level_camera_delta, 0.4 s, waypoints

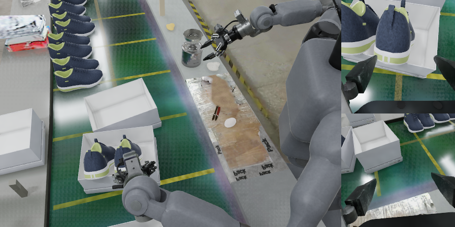R 151 779 1030, -80 60 -5, -6 0 100, 88. L -135 850 473, -22 70 68, 94 -3 33, 88. Camera 1039, 0 76 65, 100 0 0

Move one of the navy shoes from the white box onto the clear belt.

L456479526482528491500
